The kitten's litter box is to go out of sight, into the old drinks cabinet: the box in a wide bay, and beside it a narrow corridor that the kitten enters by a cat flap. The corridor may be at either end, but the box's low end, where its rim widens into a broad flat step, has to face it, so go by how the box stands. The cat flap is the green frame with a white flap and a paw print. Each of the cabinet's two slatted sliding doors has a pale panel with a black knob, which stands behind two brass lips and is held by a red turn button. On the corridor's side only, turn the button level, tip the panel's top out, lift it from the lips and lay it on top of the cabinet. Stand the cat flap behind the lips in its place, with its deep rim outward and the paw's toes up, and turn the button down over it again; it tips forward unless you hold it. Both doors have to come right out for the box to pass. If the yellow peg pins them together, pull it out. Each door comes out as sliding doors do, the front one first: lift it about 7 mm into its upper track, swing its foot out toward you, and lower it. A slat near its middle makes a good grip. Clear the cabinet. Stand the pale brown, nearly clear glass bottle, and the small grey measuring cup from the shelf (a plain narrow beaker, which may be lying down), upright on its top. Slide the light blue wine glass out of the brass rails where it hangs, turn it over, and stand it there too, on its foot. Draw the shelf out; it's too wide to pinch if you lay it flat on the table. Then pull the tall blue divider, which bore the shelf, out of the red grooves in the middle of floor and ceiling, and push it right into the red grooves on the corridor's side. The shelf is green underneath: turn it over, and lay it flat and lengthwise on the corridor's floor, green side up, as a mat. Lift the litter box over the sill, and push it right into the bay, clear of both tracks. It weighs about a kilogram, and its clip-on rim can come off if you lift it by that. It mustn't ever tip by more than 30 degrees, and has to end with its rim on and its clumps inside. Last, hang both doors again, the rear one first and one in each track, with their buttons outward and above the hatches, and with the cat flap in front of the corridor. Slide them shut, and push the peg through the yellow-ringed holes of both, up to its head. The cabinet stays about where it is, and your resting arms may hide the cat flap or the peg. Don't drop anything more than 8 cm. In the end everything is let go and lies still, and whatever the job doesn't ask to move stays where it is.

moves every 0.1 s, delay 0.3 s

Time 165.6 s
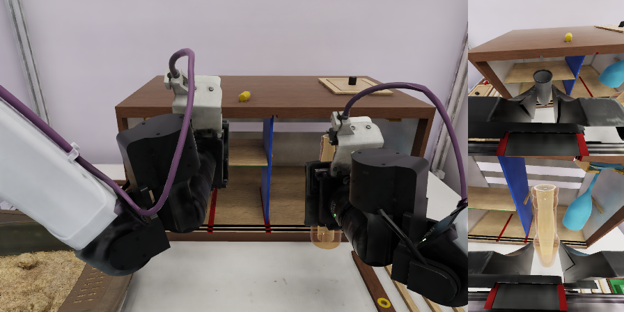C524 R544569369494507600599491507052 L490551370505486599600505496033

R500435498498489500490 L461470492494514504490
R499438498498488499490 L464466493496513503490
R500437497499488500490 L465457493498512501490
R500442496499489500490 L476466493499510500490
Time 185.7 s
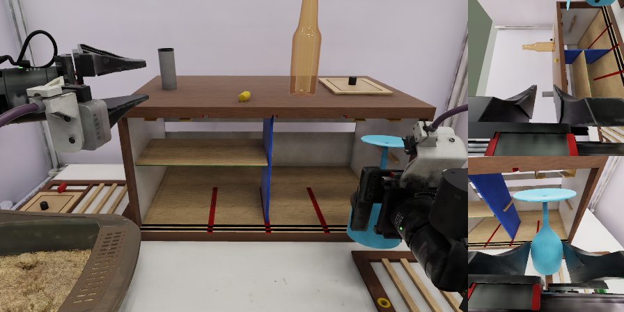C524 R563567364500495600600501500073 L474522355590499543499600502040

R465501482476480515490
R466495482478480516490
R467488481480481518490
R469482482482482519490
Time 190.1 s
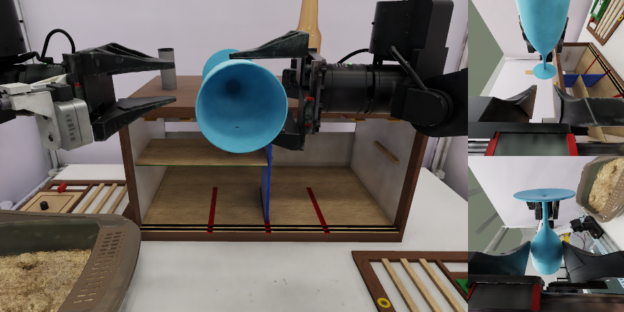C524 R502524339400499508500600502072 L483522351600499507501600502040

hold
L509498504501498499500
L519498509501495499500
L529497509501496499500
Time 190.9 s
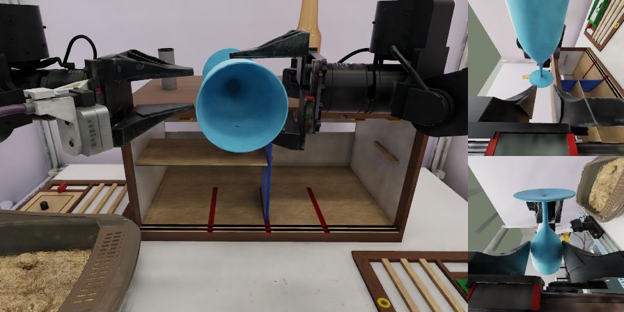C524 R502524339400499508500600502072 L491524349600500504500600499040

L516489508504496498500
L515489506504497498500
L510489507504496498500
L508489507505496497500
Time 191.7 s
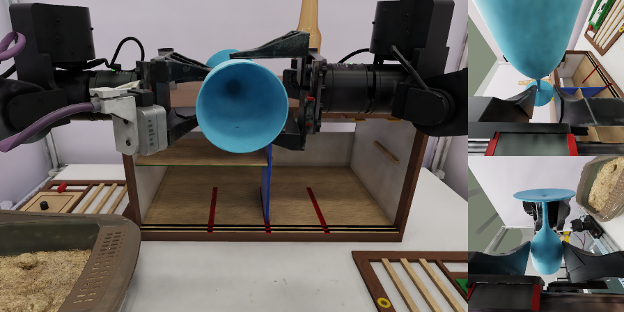C524 R502524339400500508500600501072 L502525350600502504499600498040

L504487505505498497500
L502487504505497497500
L500487505505497497500
L499487505505497497500
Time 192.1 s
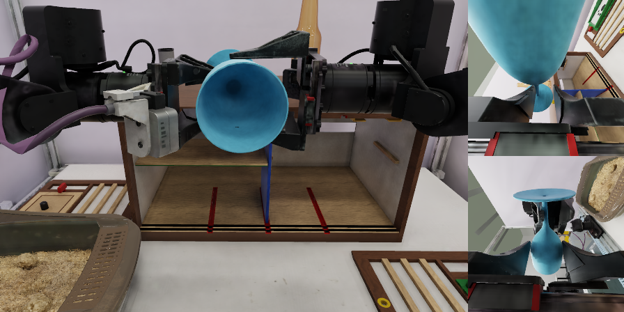C524 R502524339400500508500600501072 L505525351600502504498600498040

L499487504505497497500
L499487504505497497500
L499489504504497497500
L499491502503498498500
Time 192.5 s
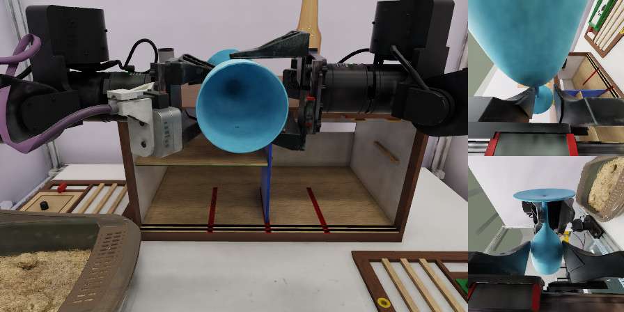C524 R502524339400500508500600501072 L505525351600502504498600498040

L499495501
L500498500
hold
hold
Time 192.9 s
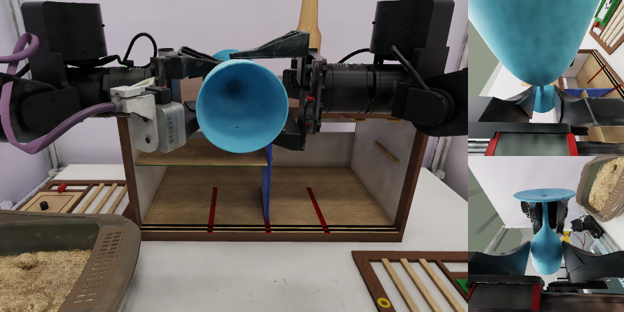C524 R502524339400500508500600501072 L505523352600499506501600502040

hold
hold
L500501499499501500460
L500501499499501500460
L500501499499501500475
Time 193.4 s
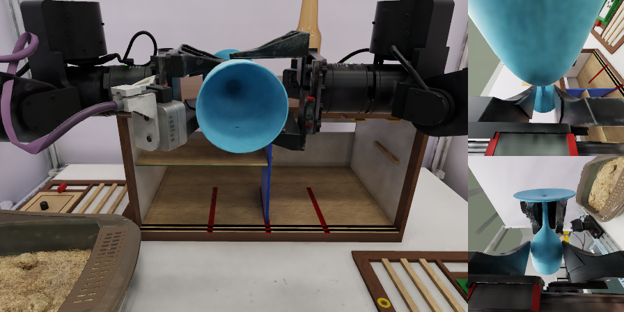C524 R502524339400500508500600502072 L505522352600499507501600503040

L500501500499500500492
L499501500499500500492
L499501500499500500492
hold
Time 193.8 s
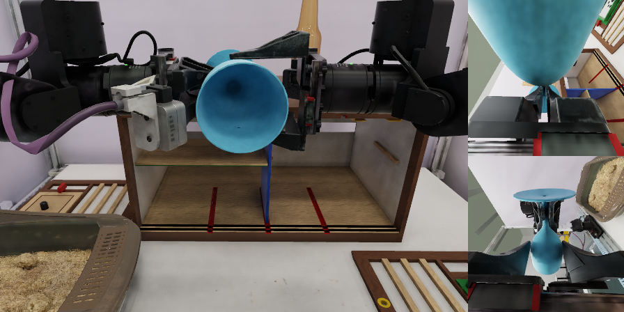C524 R502524339400500508500600502073 L505522352600499507501600503008

hold
hold
hold
R500500500500500500515
R500500500500500500515
R500500500500500500514
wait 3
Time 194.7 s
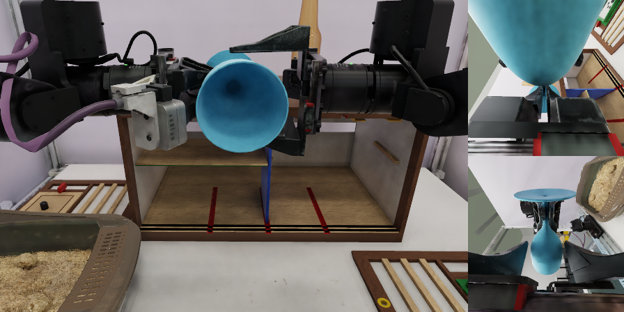C524 R502524339400500508500600502086 L505522352600499507501600502008

hold
R513503495500498500500
R526505490499495499500
R539506491500497498500
R546509495500500497500
R546512498499502496500
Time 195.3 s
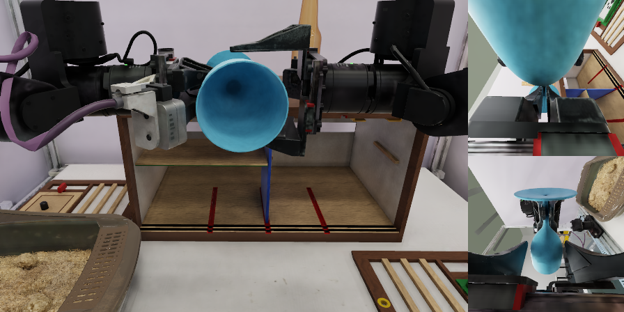C524 R503524338400499508500600502086 L505522352600499507501600501008

R537519502501506491496
R529524505504509486500
R520528506506512483492 L497496503496497496492
R516526509509514481495 L493492507491494492492
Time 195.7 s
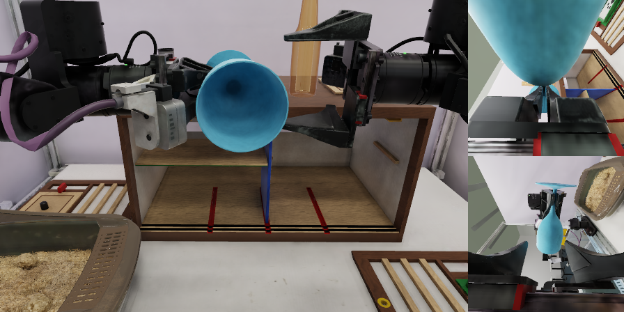C524 R517521338401499512500600509086 L505522352600499507501600501008

R514525512510516480493 L489492510486490488492
R515526515511518480500 L486494512482487485492
R516526517511519480493 L483496514479485484492
R517526518512520480495 L482496516478485483492
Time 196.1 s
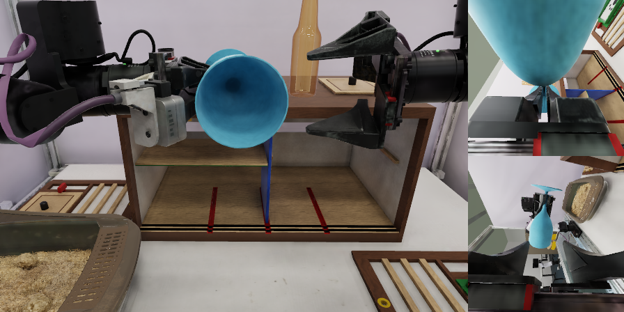C524 R524524339403509522513597519078 L505521352600496508504600498008

R518523519512520479493 L482495517478485482492
R518520520513521479500 L481495517478484481492
R518519519513520480493 L481497517477484481492
R517519517513520480495 L480497516477484481492
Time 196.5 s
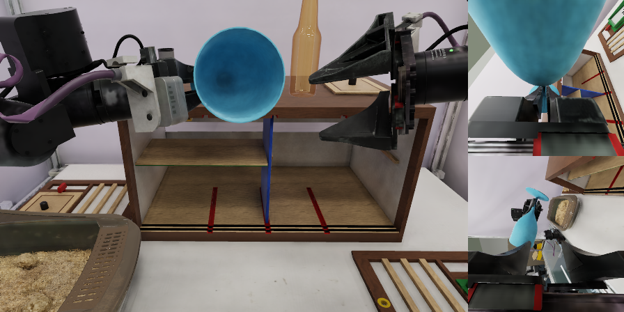C524 R529528343411520540533590529070 L501522354597487521517597482008

R518519517513520481493 L480496516477484481492
R519521517513520480500 L481497515477484481492
R520524518512521480493 L481499515477484482492
R521526519512521480495 L481502515477484482492
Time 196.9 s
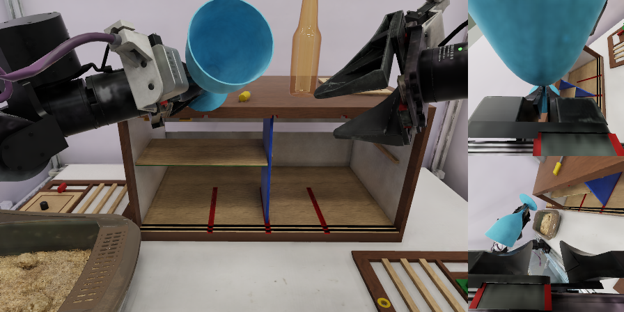C524 R533530347423525559553577535063 L496521358591480537533588467008

R521526519512521480493 L480506516475484482492
R522523520513522481500 L480509517474483482492
R522518521515522481493 L480511516474483483492
R523515521516523481495 L480509515474484483492
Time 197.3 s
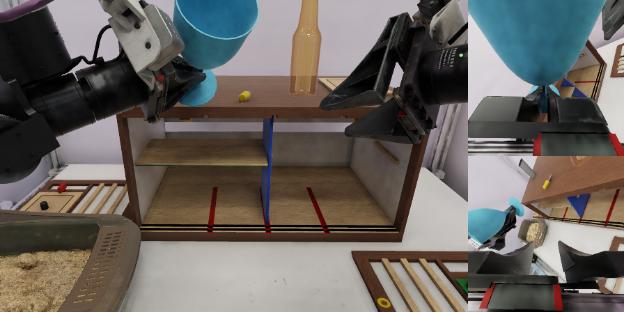C524 R538532350438527574570562536055 L492519361581474553551575458008

R524512522517524482493 L480506514475484483492
R525510521517524482500 L480501514477484482492
R525509520517525483493 L482495513478484481492
R525507518518524483495 L482492512479484481492
